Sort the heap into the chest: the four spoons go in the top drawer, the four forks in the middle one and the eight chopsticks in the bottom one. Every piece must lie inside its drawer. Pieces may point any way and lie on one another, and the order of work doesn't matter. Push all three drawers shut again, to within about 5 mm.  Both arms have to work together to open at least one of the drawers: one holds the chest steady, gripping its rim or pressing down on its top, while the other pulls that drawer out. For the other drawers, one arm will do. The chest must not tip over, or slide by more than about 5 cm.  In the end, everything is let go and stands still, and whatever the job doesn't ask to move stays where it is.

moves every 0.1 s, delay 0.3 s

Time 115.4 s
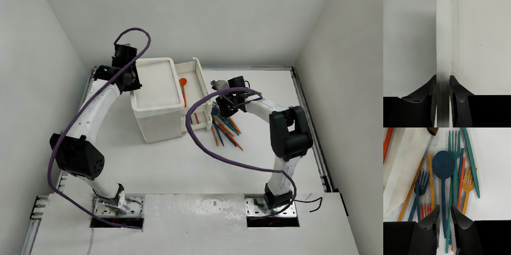C560 R541725397464582544578500563012 L443676398482571569597501524016

R500501498 L500507501
R500501498 L500507501
R500501498 L499507501
R500501498 L500507501
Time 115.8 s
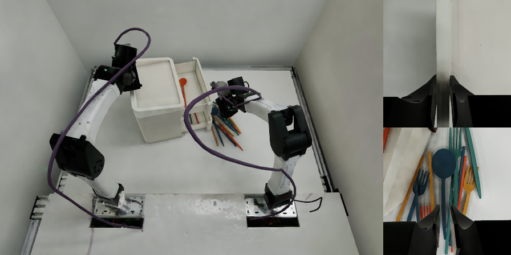C560 R541726397464583544577500563012 L443676398482571569597501524016

R500501498 L500507501
R498504498 L499507501
R496507498 L499507501
R494509499 L500507501
R494509499 L500507501
R496509500 L500507501
R498509501 L499507501
R499510503 L499507501
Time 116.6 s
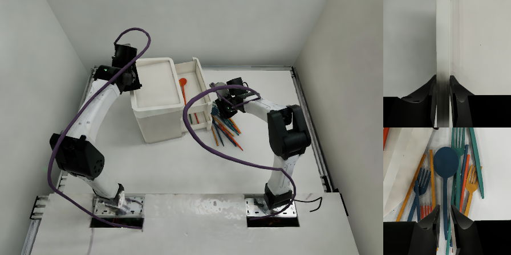C560 R540728396465584542577500564012 L443676398482571569597501524016

R499508503 L500507501
R498504504 L500507501
R498501504 L499507501
R498499504502502501500 L499507501
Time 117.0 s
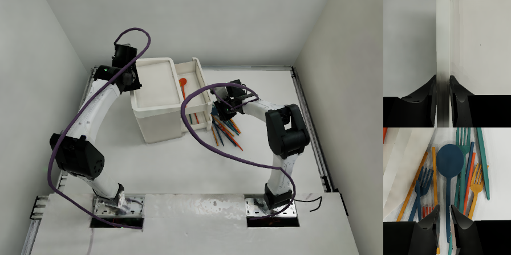C560 R540731395465584541576501564012 L443676398482571569597501524016

R498499504 L500507501
R498500503 L500507501
R499500503 L500507501
R499500503 L500507501
